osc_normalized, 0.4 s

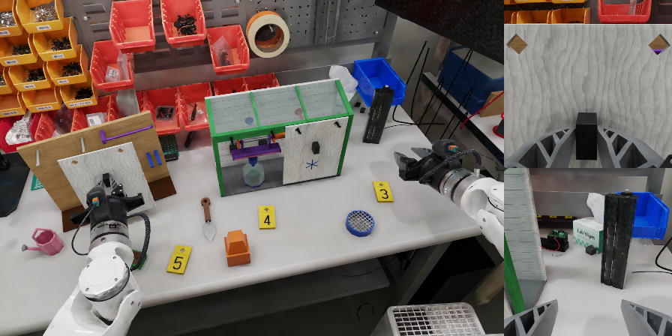R 579 -402 152, 93 19 -33, 20 -98 0, 46. L 548 322 175, 96 25 -11, 25 -97 1, 14. Camera -8 10 774, 69 -3 -73, -8 -100 -3

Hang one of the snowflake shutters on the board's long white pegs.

[0.000, 0.000, 0.000, 0.000, 0.000, 0.000, -0.07, 0.019, 0.249, -0.034, 0.023, -0.071, 0.058, 1.00]
